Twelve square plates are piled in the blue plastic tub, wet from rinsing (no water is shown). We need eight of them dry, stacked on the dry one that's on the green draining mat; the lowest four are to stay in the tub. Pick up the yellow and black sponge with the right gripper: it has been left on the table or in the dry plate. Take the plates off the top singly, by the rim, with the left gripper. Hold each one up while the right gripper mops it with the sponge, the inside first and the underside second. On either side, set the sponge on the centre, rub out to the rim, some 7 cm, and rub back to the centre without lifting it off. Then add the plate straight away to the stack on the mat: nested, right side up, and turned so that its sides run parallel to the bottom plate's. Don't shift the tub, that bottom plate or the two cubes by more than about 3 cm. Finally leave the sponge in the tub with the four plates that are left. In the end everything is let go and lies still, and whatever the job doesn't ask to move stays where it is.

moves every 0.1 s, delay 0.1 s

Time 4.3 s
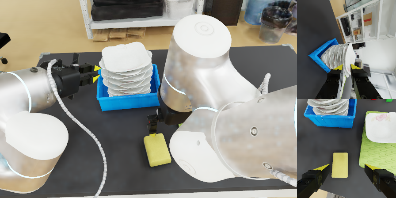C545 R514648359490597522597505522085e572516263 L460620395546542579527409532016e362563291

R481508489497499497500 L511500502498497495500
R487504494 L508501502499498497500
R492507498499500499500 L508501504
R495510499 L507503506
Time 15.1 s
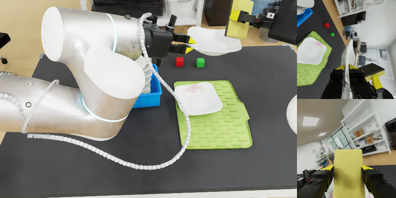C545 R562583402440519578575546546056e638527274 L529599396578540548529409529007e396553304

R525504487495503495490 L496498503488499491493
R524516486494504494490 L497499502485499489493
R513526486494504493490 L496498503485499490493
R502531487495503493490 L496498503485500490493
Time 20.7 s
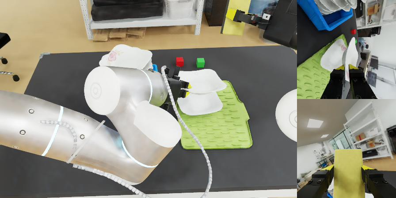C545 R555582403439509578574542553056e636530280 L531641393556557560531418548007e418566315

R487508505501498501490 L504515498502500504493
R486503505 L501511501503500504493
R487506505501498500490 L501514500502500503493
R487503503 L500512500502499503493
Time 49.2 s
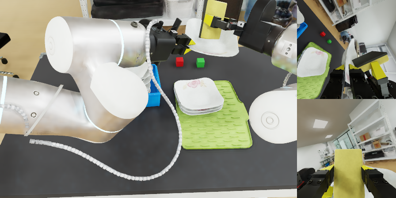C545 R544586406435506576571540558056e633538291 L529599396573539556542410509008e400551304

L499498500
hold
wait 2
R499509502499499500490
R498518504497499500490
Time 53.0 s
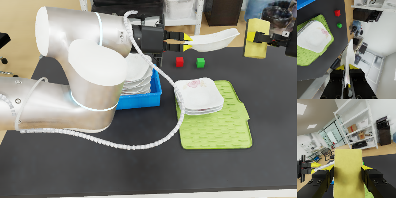C545 R573595395449534579584540536056e640523265 L528599397586534538508418557008e387561306

R495523488497502494490 L498500501491500493493
R487522492498502495490 L498503501491500493493
R479523494499502494490 L501502499488500491493
R478524494498501494490 L500503500489500492493
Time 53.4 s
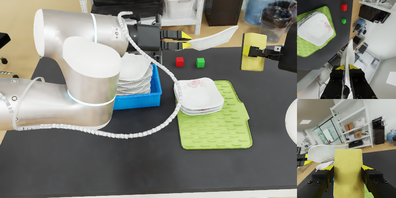C545 R571604391456540580588535531056e628520268 L528598397590529533499427568008e385565307

R475519497500501494490 L500503500490500493493
R471518501501502493490 L500502499488500491493
R471516501501501494490 L501502499490500492493
R474504508502500495490e460502509 L501503499493500495493
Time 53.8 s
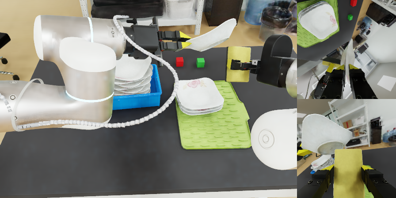C545 R562612391462543582592528528056e608518274 L527598398592524530491439579008e382570308

R477497515503501496490e463502505 L501503499494501496493
R493492521503499498490 L502501498496501497493
R514496522502497498490
R522500515
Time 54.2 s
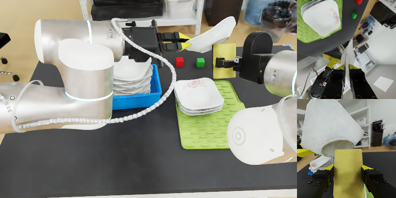C545 R556612396462543582593522531056e599520278 L528599397594522528488444582008e381573309

R525501516500500501490 L501502499
R524500521501497500490 L501502499
R523499516
R517495518500500501490
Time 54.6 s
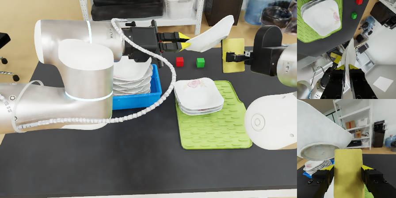C545 R566613404461542582592522533056e611523281 L528599397594521528488445583008e381573309

R508490524500497500490
R512488527
R511488524502499500490
R503495506
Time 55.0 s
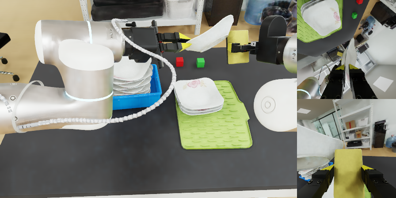C545 R568610413458543580591520537056e617525283 L528599397594521528488445583008e381573309

R499501491
R492507479
R489510475
R480506477
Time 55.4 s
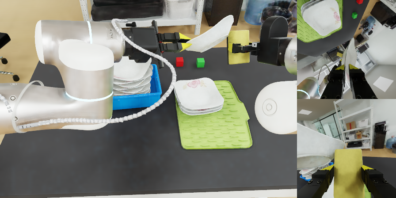C545 R568611408458541581591521536056e617525282 L528599397594521528488445583008e381573309

R472501480500497499490
R467496482501495498490
R468496481501496499490
R490498477498502502490 L501509499504499505493
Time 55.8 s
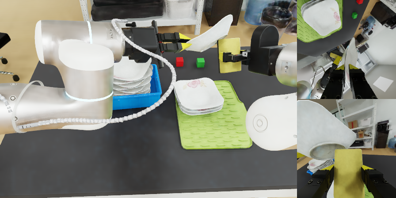C545 R559612401457542580590520539056e612522280 L528599397594521528488445583008e381573309

R510501472495507505490 L502519498507498510493
R515500478497506505490 L504518496506499509493
R520492487499502505490 L506519495507499510493
R528485491498501506490 L505523497509498512493
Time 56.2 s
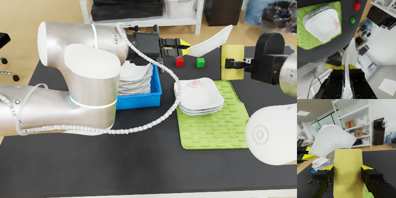C545 R561611392458543580591527533056e613519274 L528606398589530534493436577008e385570309

R525486495499501505490 L506518495506499509493
R521479501502500505490 L506518494505500509493
R520475504502498506490 L504520497508499511493
R521475505502499506490 L504518498507498510493
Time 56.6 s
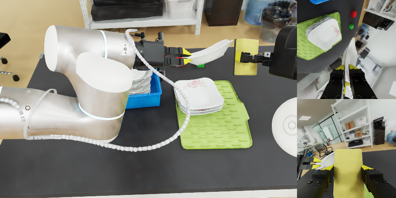C545 R569605391455540580589532533056e625519269 L529612396585538538499430571008e390567310

R514472510504499506490 L506519496506499509493
R505468513505497506490 L506521496508499511493
R503471513504497506490 L505519497507499510493
R501469511505498506490 L506520496507499510493
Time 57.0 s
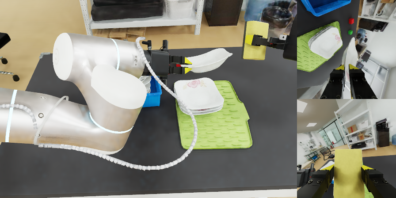C545 R572594395449533580585537538056e639523265 L530620396578545544507424564008e397564311

R498465510506497507490 L504521498508498511493
R497470508505497506490 L505519497506499510493
R488483509505498505490 L506519496507499510493
R473492510506497505490 L504519498509498511493
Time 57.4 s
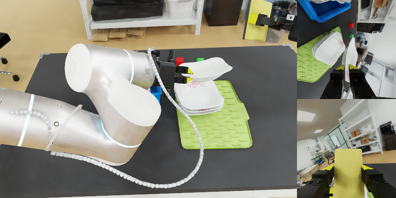C545 R571582399444522580580541544056e646528266 L531627395570550551517419557008e405562312

R469500508505497503490 L506520496506499510493
R469509508504497503490 L506521497506499510493
R468510508504497503490 L504518500508499510493
R471515507503497502490 L505519498507499510493
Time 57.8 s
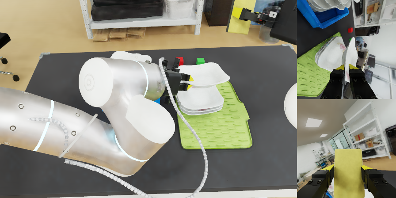C545 R560580402440512579576541551056e642531276 L531634395561554559526417549008e415561312

R482510504502498501490e494511519 L503513498504500506493
R486507504501498501490e497510514 L503510498503500504493
R486502504 L499510502503499504493
R486504504501498501490 L501512501502500504493
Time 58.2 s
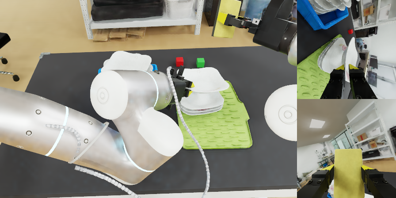C545 R552584404438509578573541554056e638535285 L532639394556555562532417545008e421562313

R488503503 L501510501502500503493
R492503503501499500490 L499507502502499502493
R493502502 L499506501502500502493
R494502502 L499505501
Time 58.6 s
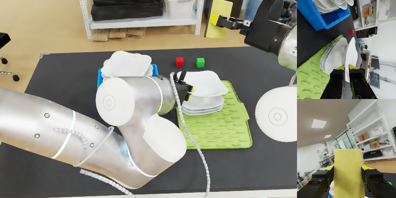C545 R547585405436507576572541556056e636537288 L533643393554556563535417543008e424564314

R494501502501499501490 L498505502502499502493
R494500501 L498505503
R496502502 L500505502
R496501501 L499503502
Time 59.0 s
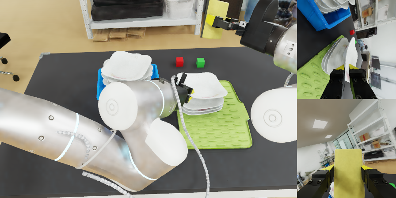C545 R545586406435506576571541557056e635538290 L533645393553556564536417542008e426565315

R498500501 L498501502
L498500502
L498499502
L498499502
L498499502
L499499502
L499499502
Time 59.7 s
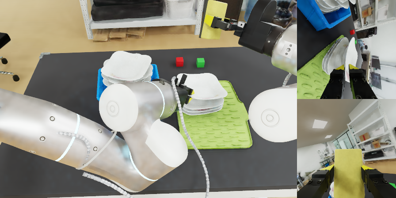C545 R545586406435506576571541557056e634538291 L533645394552556565537417542008e426566315

hold
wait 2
L500505500503500498493
L500511501505500496493
L498521499502500495493
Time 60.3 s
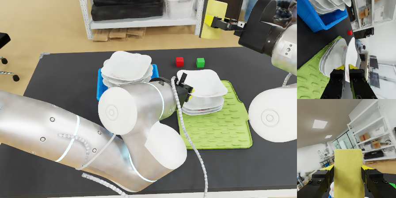C545 R545586406435506576571541557056e634538291 L533644394553551567536414537008e424569316

L497521500501500496493
L498513500500499497514
L499506499499499499509
L499500495499500499505
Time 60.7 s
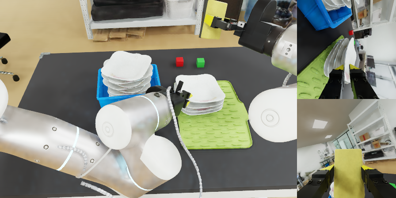C545 R545586406435506576571541557056e634538291 L532650394555548569532412535017e421580320

L497498492
L490495483
L483493474
L485487479500493500500
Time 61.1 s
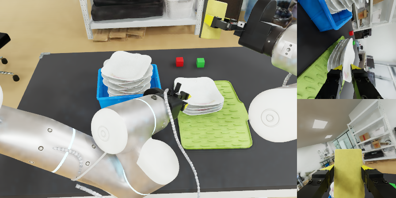C545 R545586406435506576571541557056e634538291 L529648390555547569531412535017e420579319

L488482489500485501500
L495480493501484501500
L497482494501485500500
L491488498501484501500
